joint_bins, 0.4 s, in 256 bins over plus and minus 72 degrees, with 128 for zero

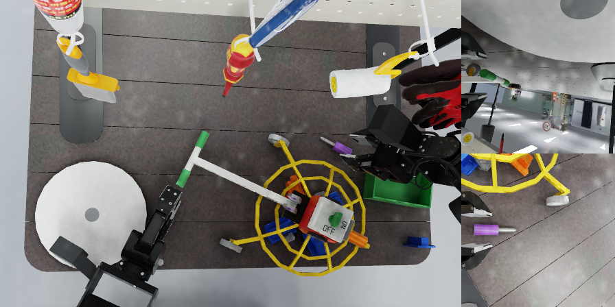R joints -51 -28 74 -56 -26 35 38, 553 -179 46, 20 36 -91, 87 -48 0, 35. L joints 7 18 -15 -73 109 19 -14, 461 157 55, 87 -45 -21, 26 6 96, 44. Camera 446 212 856, 12 -19 -98, -1 -98 19

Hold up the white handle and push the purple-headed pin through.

129 132 128 136 129 123 129 81 122 129 121 134 131 125 126 105
